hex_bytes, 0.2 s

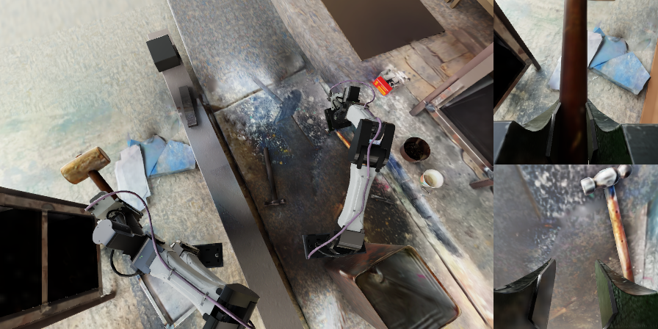R 403 1006 509, 2 94 35, 97 -11 23, 44. L -413 746 99, -66 39 64, 71 5 70, 24. Camera 1271, -1 95 31, 100 1 0

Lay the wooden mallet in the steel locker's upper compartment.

7688FC8E183C8477257FE8276A378A983823745FFA
